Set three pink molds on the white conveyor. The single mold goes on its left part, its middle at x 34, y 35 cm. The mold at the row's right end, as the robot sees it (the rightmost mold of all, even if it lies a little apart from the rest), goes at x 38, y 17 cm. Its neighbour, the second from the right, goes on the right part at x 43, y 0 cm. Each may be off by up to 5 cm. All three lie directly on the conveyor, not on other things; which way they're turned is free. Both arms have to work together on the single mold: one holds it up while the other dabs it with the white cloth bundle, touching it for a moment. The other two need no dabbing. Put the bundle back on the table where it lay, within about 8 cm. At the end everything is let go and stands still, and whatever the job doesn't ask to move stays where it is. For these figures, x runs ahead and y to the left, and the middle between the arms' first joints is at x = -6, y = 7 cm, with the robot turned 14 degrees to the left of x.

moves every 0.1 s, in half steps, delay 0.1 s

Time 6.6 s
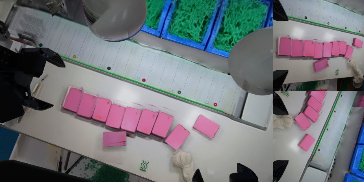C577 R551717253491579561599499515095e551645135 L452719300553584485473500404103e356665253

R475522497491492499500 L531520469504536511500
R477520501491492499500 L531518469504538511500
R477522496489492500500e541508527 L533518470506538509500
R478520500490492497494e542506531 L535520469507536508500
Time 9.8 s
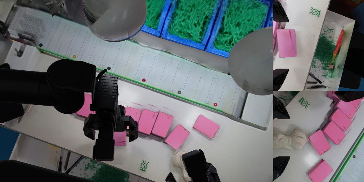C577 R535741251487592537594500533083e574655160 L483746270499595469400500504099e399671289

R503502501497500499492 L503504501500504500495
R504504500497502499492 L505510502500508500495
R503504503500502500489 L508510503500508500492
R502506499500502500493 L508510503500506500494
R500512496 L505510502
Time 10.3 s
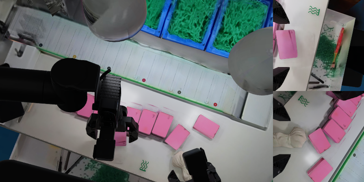C577 R536742252488592537595499532074e574656160 L484747270498595469400500509092e401671289

R498518494 L503510501
R498522494 L501512502
R499522496 L500512500e505494507
R499522496 L500512500e505494507
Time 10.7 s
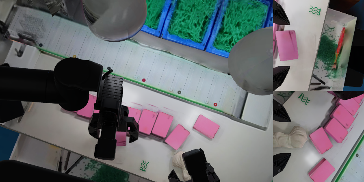C577 R536745251488592537595499532071e574656160 L484749270498595469400501509090e402671290

R497520497 L501512502
R497518497 L501510502
R499514498 L500508500
R499512496 L500508500
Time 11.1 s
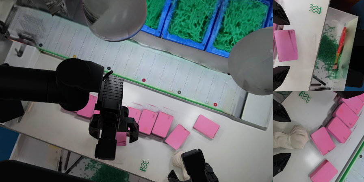C577 R536749251488592537595499532071e574657161 L484751271497595469400500509090e402671290

R499512498 L502508499
R499508498 L501506497
R499506498 L499506498
R497508499 L499508498
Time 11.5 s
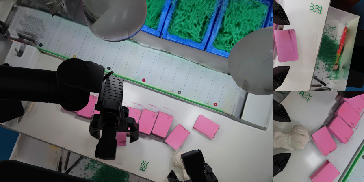C577 R536751251488592537595500532071e574657161 L484752271498595469400500509090e403671290

R497504499500500500464 L500506500501500502460
R497500499500500500464 L499502498501500502460
R499500498498500501473 L500500500500500500460
R499500498498500501489 L500500500500500500460
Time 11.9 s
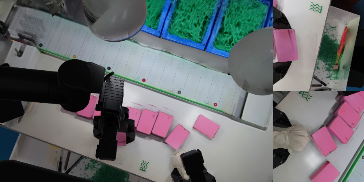C577 R536751251488592537595499532047e574657161 L484753271497595469400500509070e403671290

R499500498500500500490 L500500500500500500460
R500500500500500500490 L500500500500500500460
hold
hold
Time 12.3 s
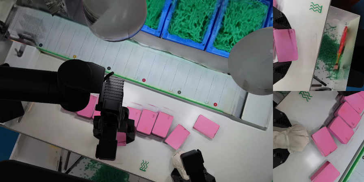C577 R536751251488592537595500532046e574657161 L484753271497595469400500509070e403671290

hold
hold
R500490500 L502484499500492500490
R500482500 L502466499500484500490
R500470500 L506454498497474499490
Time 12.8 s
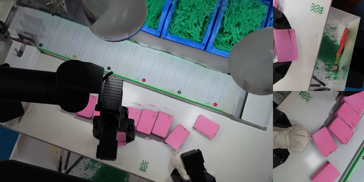C577 R536751251488592537595500532046e574657161 L484752271497595469400499507070e402671290

R502464499 L508454499495468498490
R501456502 L512460497495464498490
R501450504 L514466497493464498490
R497444508502498499490 L516472496490464497490
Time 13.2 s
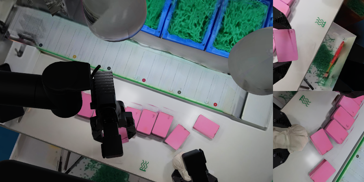C577 R535743250487592536595500532046e574656160 L486743271506594467402500481070e397671288

R495442510502496499490 L516478498490464495490
R489442515502492499490 L516482498491464495490
R486444520504490499490e529492536 L516482498491464495490
R481446527506488498490e541484550 L518484497491464493490
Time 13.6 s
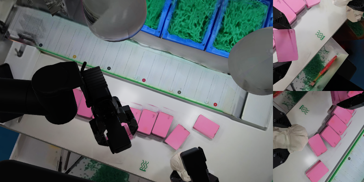C577 R532732251485593535593501536046e574658163 L489739270517592464410500456070e393674284

R479450523503486497490 L518486497491464493490
R471454524502484499490 L517488495491464493490
R469456529504482499490e547474576 L520488496490464491490
R469462529504480499490e552462583 L518490497490464491490
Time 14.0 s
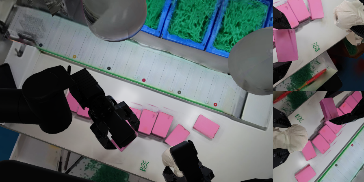C577 R526722254481592534589501546046e581657174 L493736270532588465425500434070e390677278

R471470524501480497490 L516490498491464493490
R467476526501482497490 L518490497492466490490
R464480529502480499490e510506575 L522490496493466488490
R462488528503480501490e506502571 L519492495494464490490
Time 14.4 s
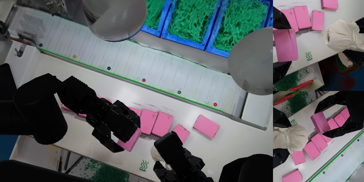C577 R519716258478592531582500557046e586655189 L497735270546584470445501417070e388682270

R467494526502480499490 L521492494494464490490
R467504519500482500490 L519492495494468490490
R471508520502488499490 L514492497494474491490
R479510512502492499490e504492531 L510494498497480493490
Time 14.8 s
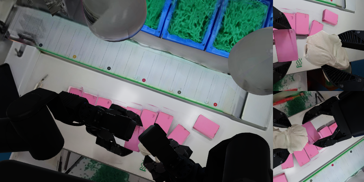C577 R513716262474592529574500567046e586658200 L500734270556580479464500407070e388686260

R486512508500494500490e511480522 L508494499498486494490
R495512504 L506496500499490496490
R493512505500498500490 L505496502500492496490
R493510503 L503496503499492498490
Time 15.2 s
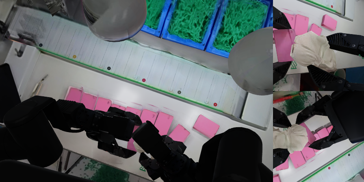C577 R510718265473592528571499570046e586657205 L502734270561577484475500403070e388688254

R496508500498498501490e512478508 L503496501
R497510497e516472509 L505496502
R503510501
R497510499
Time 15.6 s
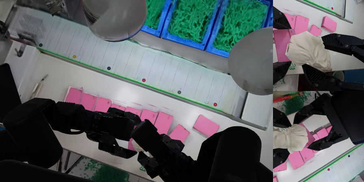C577 R509720265472592528571500571046e587655206 L502733270562577485478500403070e388689252

R497506499
R499504498e504490500
Re504490500
hold
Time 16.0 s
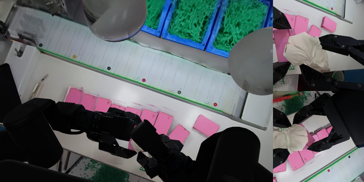C577 R509721265472592527570500571046e587655207 L502733270562577486478500402070e388689252

hold
hold
R499504498
R499510498
R499512496
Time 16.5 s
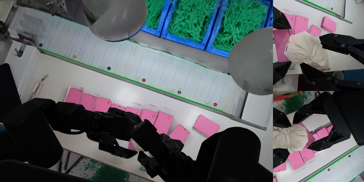C577 R509721265473592528571500571046e587654207 L502733270562577486478500402070e388689252

R499510496
R497510497e508486503
R497512499e508484503
R504512499
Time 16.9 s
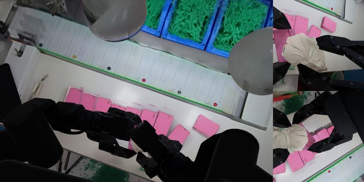C577 R508723265472592528570500571046e588654206 L502733270562577486478500402070e388689252

R502508499
R502510499
R501512497
R500500500
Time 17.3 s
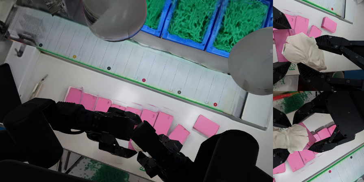C577 R509725265472592528570500571046e588653207 L502733270562577486478500402070e388689252

R500500500
hold
R501502504
hold
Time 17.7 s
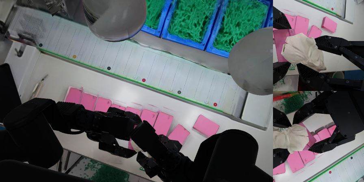C577 R508725265472592527570500571046e588653207 L502733270562577486478500402070e388689252

hold
hold
R509490496
R513478490
R531474481502504499490 L484502519501494502490
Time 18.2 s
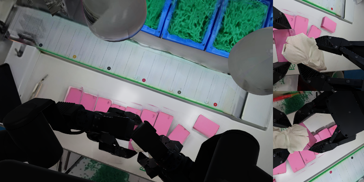C577 R509724264472592527570501571046e589651205 L502733270562577486478500402070e388689252

R546478475504506499490 L469506536501490504490
R554494468502506499490 L456512552502486506490
R551504467500508500490 L452512558500484506490
R547508467497508499490 L454510557501484508490
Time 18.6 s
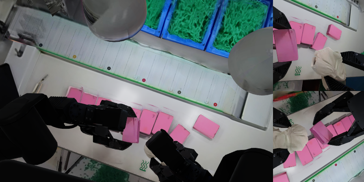C577 R518721260473591530573499568046e593639195 L497734277562578490485500401070e385688251

R545508467497508499490 L451512556501482508490
R545510467498508501490 L451510556500484506490
R546512463497508499490 L448512559501484508490
R546512463497508499490 L449514561501482508490
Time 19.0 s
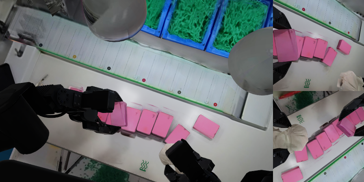C577 R528722256475591532577498564046e595624185 L488735288559581498496500400070e382686251

R544512464496508501490 L448514559499482509490
R547512462496508500490 L447514557499482509490
R548516468497508499490 L449512561499482509490
R544520470497508499490 L449514563499484509490
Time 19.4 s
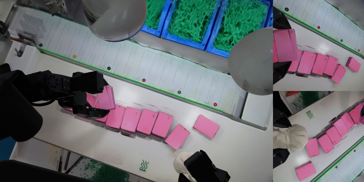C577 R537724250477591533580499560046e593611180 L478737299555584504508500400070e380685252

R544524470497508499490 L452512564499484509490
R525536486498506501490 L457512566498484512490
R504548500e510540515 L463510570498484512490
R491550510 L466508573498484512490
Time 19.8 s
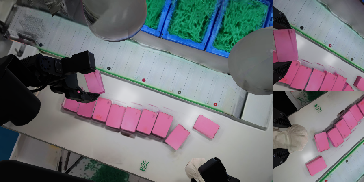C577 R543730247479592534583499556046e593609179 L470739312548587509518500402070e381684256

R489550511 L473508573497484514490
R489550511 L479508577498486516490
R488548513 L484508575498488516490
R494530507 L489506547499492509490
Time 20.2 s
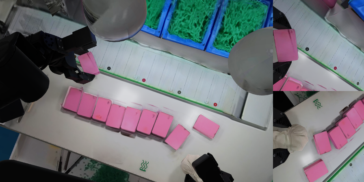C577 R542740250478592534583499556046e594620182 L465741326539592511528499404070e386683266

R497524499 L494510539498494507490e527500519
R502526495 L492518540497492508490
R499526492 L493518542497492510490
R497522493 L492514533498494507490
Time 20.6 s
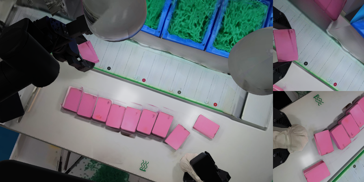C577 R542745251479592534583498556046e594626183 L464743334533594511533500406070e392682272

R498518494 L494512528498496507490
R499510496 L495508515
R499508496 L499510509
R499508496 L498516507e513510490
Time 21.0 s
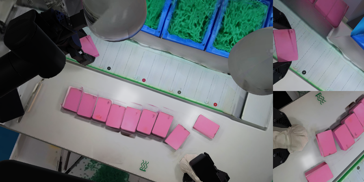C577 R542748250479592534583499556046e594628183 L464745338530595511535500406070e395681275

R498510494 L498516507e515512488
R498508494 L496516501
R498508494 L495514504498496501490
R499508496 L496514506
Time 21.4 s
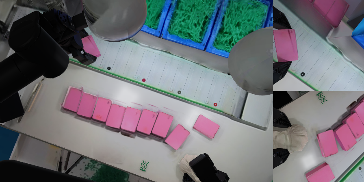C577 R542749250479592534583499556046e594629183 L464747339530595511535500406070e397683274

R499506496 L497510503
R499504496498500501528 L496508501501498502520
R499506496498500501527 L494508502501498502520
R497504497500500500521 L494508500499498503517
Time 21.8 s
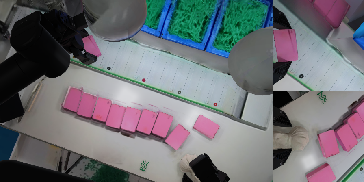C577 R542750250479592533583499556058e594630183 L465748340530595511536500407076e398683274

R497502499500500500508 L494506500499498503508
R497500497 L496504500e504506494
L496504500
L495506498
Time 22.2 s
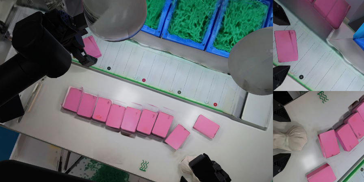C577 R542751250479592533583499556072e594630183 L464749340529595512536500407089e399683274

L496502501
L494502502
L496500501
hold
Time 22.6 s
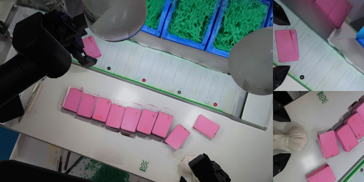C577 R542751250479592533583499556072e594630183 L464749340528595511537500407089e399684273

hold
hold
R502478499 L490482495502500495500
R500454500 L480462493503502490500
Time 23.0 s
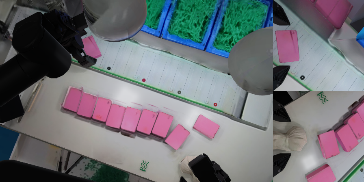C577 R542750249478592533583500556072e594629183 L463748340529595512537500407089e398684272

R511436532508490503500 L465450488506500487500
R517432560514480508500 L457446483509500484500
R529458574516476509500 L450456477507500480500
R531486578516474509500 L446464478505500481500
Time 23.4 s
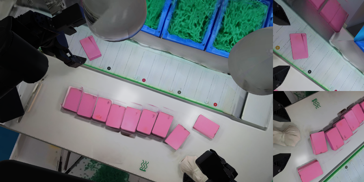C577 R543739255470589534577501564072e594621182 L457739337539591515536500407089e388684266

R524500557511484506500 L457478484504498488500
R521500558510484509494 L468484489505498491500e480506450
R519500565511476511494 L474484489505500490500e485506450
R524500561512482508495 L479488489503500490500
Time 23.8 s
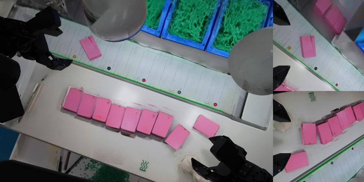C577 R546739266458584535565501576070e594625183 L449734334547586519536500407089e380685255

R519502553509486507495 L489494494
R516506545507486508500 L499498496
R516504545507488508500
R514506535506492504500
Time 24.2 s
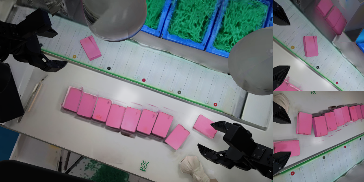C577 R549740275449579534556501583064e594634186 L446733333549585519537500407089e379685250

R509502529505494502500
R505506519503496503500
R506508515
R504510509503498501500
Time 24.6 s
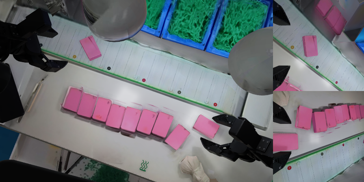C577 R551742280446577534553500585064e593639188 L447733333550585519536500407089e379685250

R501508508
R500510506
R500510504501498502500
R500508504e494520500
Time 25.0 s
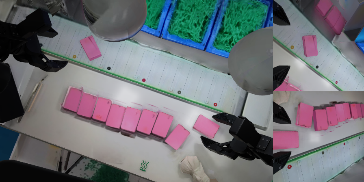C577 R551744281445576534552499585064e592641189 L447733333550585519536500407089e379685250

R501506504
hold
hold
hold
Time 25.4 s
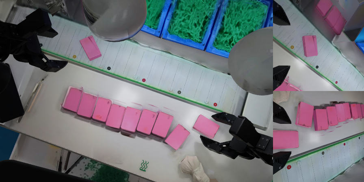C577 R551744281445576534552499586064e592643189 L447733333550585519536500407089e379685250

hold
R501504502
R501510502500498500500
R498514501
R498516501
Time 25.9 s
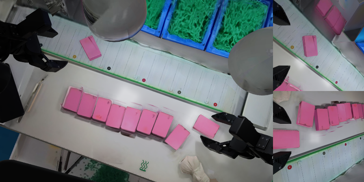C577 R551746281445576534551499586064e591644189 L447733333550585519536500407089e379685250

R498518501
R499516498
R497512499
R499512498
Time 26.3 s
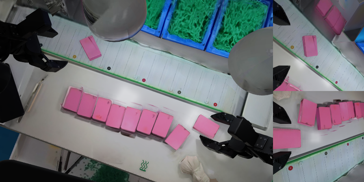C577 R551749282445576534551499586064e590647190 L447733333550585519536500407089e379685250

R497510499
R499508498
R497508497
R497504497500500500460
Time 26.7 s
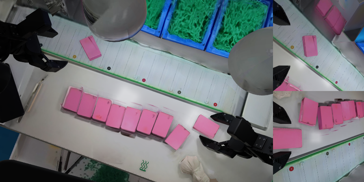C577 R551750282445576534551499586064e590648190 L447733333550585519536500407089e379685250

R497502497500500500460
R499500498500500500460
R499500498500500500460
R499500498500500500460
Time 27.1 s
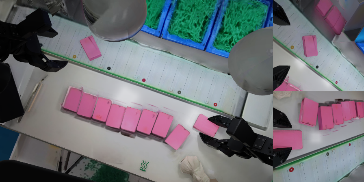C577 R551751282445576534551499586045e590648190 L447733333550585519536500407089e379685250

R500500500500500500460
hold
R498476501
R497452503
R480446525502510499490
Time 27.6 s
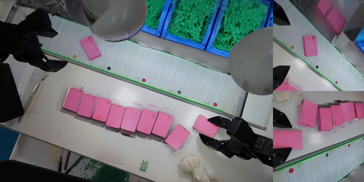C577 R551748281444576533551500586045e590647190 L447733333550585519536500407089e379685250

R464452546502520499490
R455458544503518501490
R454474548502520499490
R448488553502524499490
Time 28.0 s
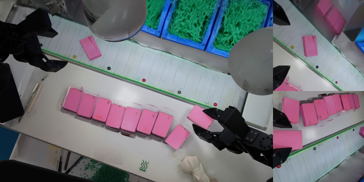C577 R545741287450577540562500578045e591644190 L447733333550585519536500407089e379685250

R441488553503522503490
R444488554503522503490
R445490558503526501490e470566522
R443488557503524501490e463570525
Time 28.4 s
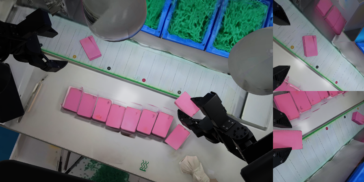C577 R535741297459577548576500565045e588653194 L447733333550585519536500407089e379685250

R441488553503524503490
R444492554503526501490
R444490554503524501490
R443488557503522503490
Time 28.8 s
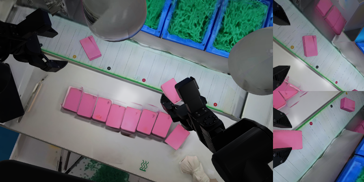C577 R524741307469577556587499550045e579667200 L447733333550585519536500407089e379685250

R445490558503526501490
R448490555501526502490
R451496549501522504490
R462502545503518501490e427546527
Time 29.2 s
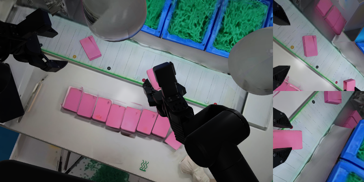C577 R514741316479577561594499534045e566679208 L447733333550585519536500407089e379685250

R468506534501516502490e435538519
R472506526501514502490
R482506520501510502490
R489510511
